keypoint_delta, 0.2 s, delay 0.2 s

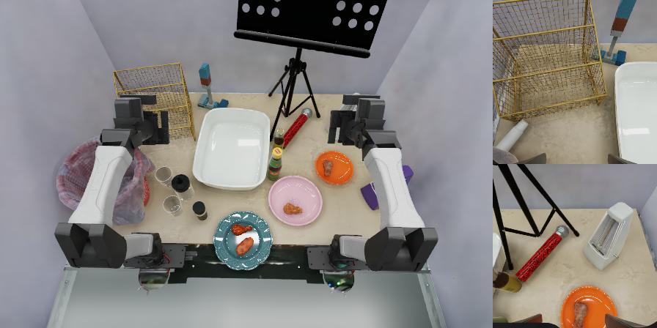R 308 724 507, 0 67 75, 100 1 -1, 74. L -297 730 512, 3 68 73, 100 -1 -3, 74. Camera 954, 0 87 49, 100 0 0

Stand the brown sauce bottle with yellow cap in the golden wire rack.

L527503496519487498520490516
